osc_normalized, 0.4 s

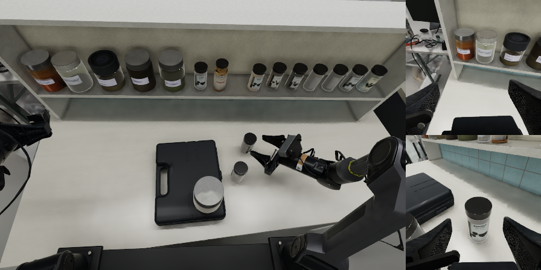R 329 -253 86, 62 71 -34, 75 -66 0, 71. L 297 367 307, 88 20 -43, 22 -98 0, 99. Camera 14 -21 694, 51 -5 -86, -5 -100 3

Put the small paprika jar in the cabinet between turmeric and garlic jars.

[0.000, 0.000, 0.000, 0.000, 0.000, 0.000, -0.40, 0.000, 0.014, 0.001, -0.007, -0.010, 0.023, -0.99]
